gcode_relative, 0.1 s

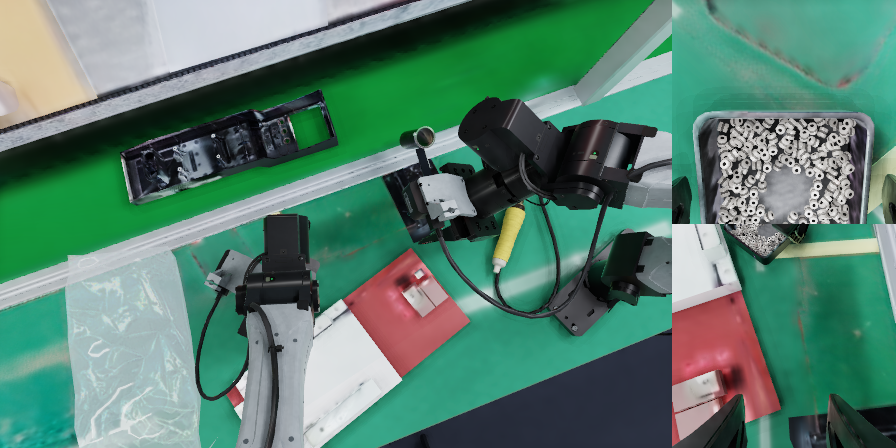R 248 -114 133, 25 62 -75, 92 -39 -2, 41. L 321 109 24, 21 10 -97, 44 -90 0, 94. Camera 206 82 760, 19 -16 -97, -65 -76 0

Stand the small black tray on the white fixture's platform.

T1 G91 G1 X0.0 Y0.0 Z0.0 A0.0 B0.0 C0.0 S41.6
T2 G91 G1 X0.0 Y-0.4 Z-0.2 A0.0 B0.0 C0.0 S94.1
